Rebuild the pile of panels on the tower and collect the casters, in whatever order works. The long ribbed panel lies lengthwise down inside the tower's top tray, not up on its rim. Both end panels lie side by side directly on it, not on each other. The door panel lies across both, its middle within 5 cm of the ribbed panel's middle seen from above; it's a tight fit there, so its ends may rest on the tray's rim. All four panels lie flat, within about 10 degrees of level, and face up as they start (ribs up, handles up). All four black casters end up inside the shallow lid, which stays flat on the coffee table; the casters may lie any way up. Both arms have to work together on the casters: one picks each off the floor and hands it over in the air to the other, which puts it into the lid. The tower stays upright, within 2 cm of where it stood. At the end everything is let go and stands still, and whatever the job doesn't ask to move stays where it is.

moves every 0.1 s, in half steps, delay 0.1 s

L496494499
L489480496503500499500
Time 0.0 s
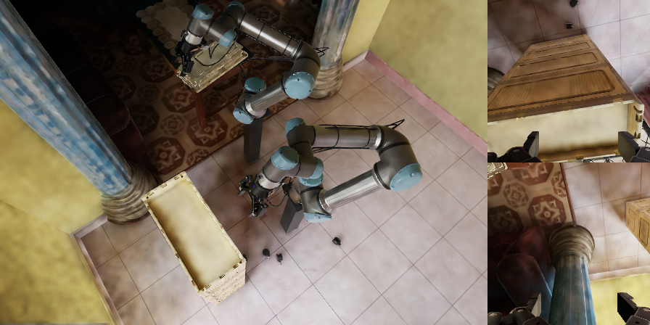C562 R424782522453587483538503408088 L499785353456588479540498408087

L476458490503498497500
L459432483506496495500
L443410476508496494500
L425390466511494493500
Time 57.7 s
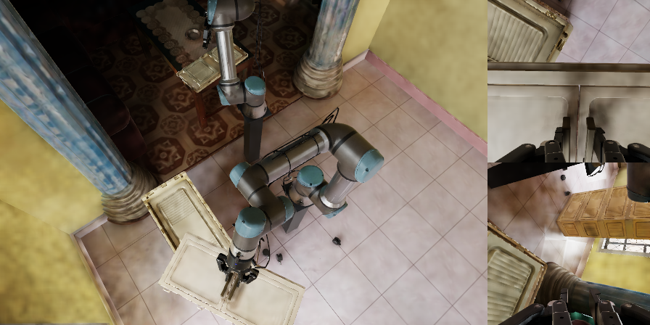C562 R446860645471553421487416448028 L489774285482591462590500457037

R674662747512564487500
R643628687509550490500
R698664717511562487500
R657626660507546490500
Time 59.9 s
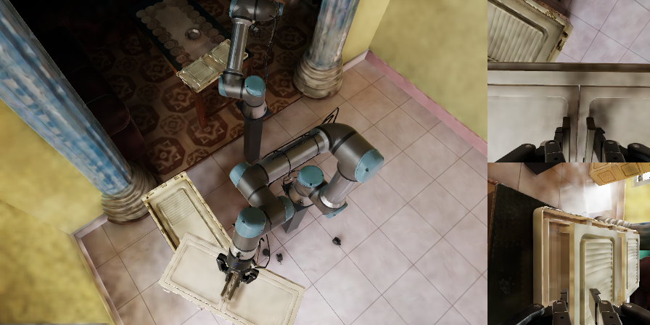C562 R489901693445564447453423456028 L489774285482591462590500457037

R478532476
R478532476
R476526476
R474522475
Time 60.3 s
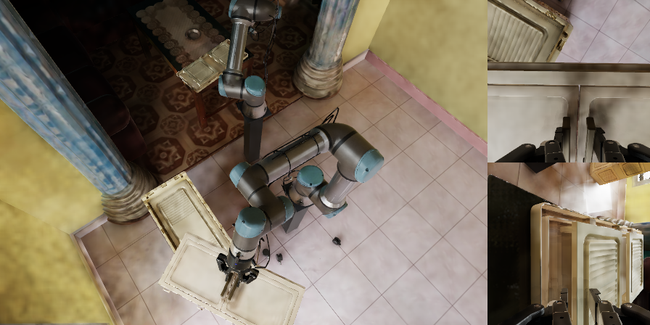C562 R487905690445564447453423456028 L489774285482591462590500457037

R474514475
R474510475
R479504481
R485502487
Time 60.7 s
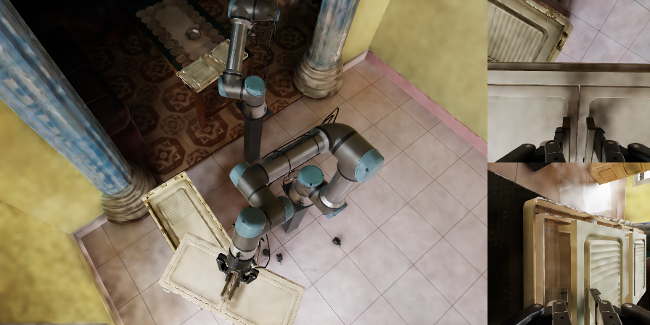C562 R484907687445564447453423456028 L489774285482591462590500457037

R488496490
R492492493
R494490494500500500472
R495488496500502500472
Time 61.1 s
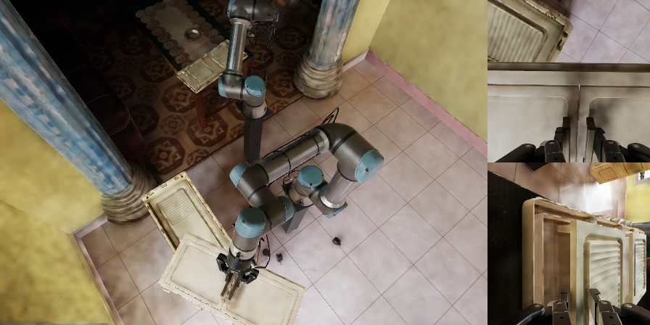C562 R483906686445564447453423456028 L489774285482591462590500457037

R497488497502502501472
R496488499
R498490499502500501479
R498492499500500500479
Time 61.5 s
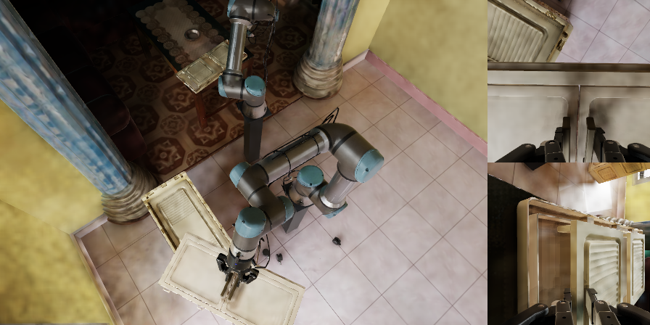C562 R483905686444564447453423456021 L489774285482591462590500457037

R495478496497500503479
R492466493494500506490
R488450490491500510490
R487442489489500513490
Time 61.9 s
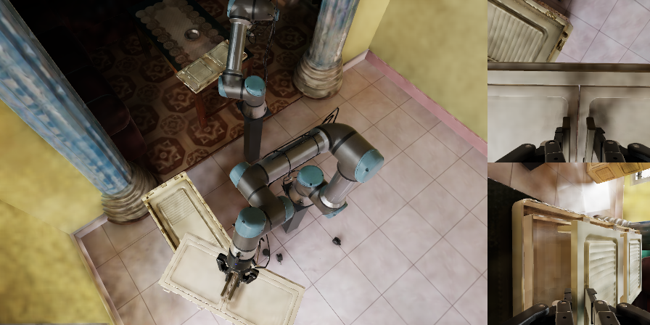C562 R482903685443562446454422458019 L489774285482591462590500457037

R481434486489500515481
R479428481487500515482
R474418477486500517484
R472408476484500516485
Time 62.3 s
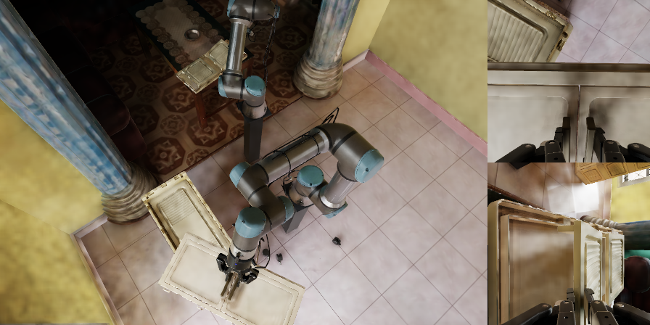C562 R480896683440556443459417462014 L489774285482591462590500457037

R477386480484500518486
R481366486483500520488
R488364492484500518490
R493368496486500517491
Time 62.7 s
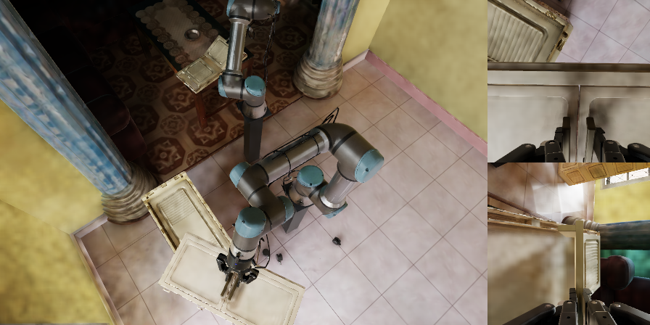C562 R477882681436547439466412468009 L489774285482591462590500457037

R496402499490500512491
R498434499493500508491
R500462500
R500480500
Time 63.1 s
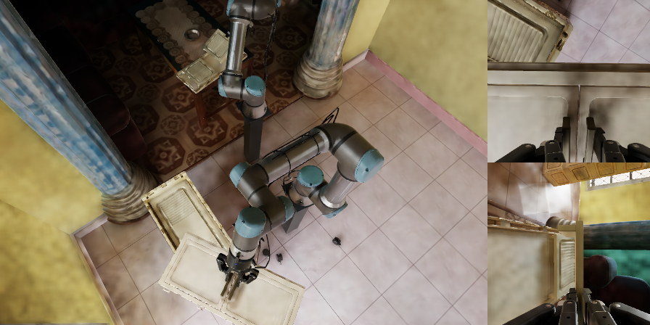C562 R477871680434541437470409472009 L489774285482591462590500457037

R500488500
R499492502
R499496502
hold
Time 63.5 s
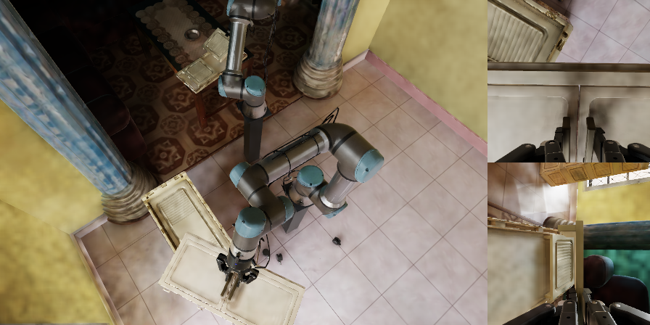C562 R477870680433540437471408473009 L489774285482591462590500457037

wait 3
R492496500503500499491
R470488497504500495491
R434474490507502490491
R388456477512502483491
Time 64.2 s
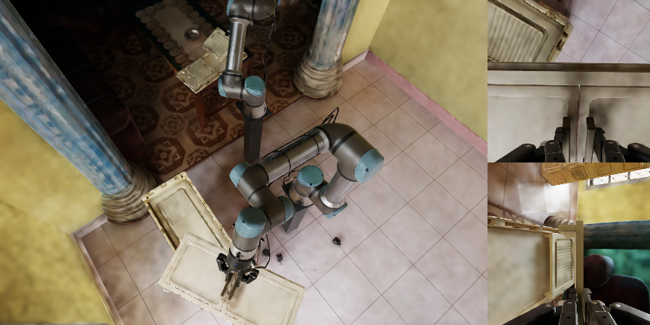C562 R474869680434542438469409471009 L489774285482591462590500457037

R340436462517504478491
R296416440522504476491
R259394414528506477491
R306414424522504484491
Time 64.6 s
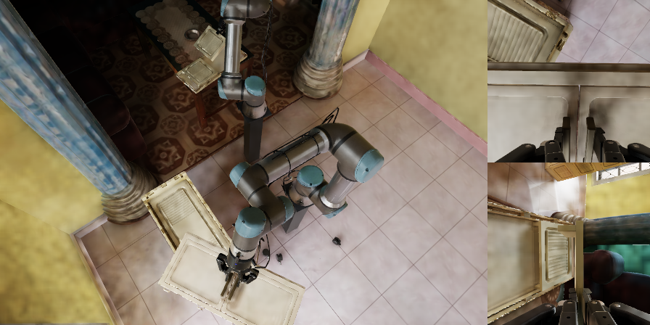C562 R455861676437552442461415465009 L489774285482591462590500457037

R287398396525506487491
R271382361526508491491
R316402379521506494491
R295382337523506499491
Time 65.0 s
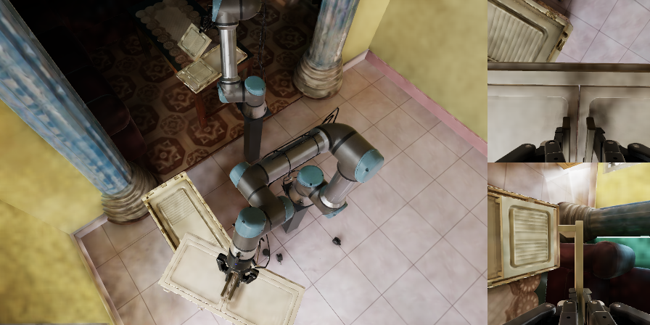C562 R429848663439562450455421458009 L489774285482591462590500457037

R352412372516504501491
R330390325519504506491
R373416362513504506491
R353390305515502511491
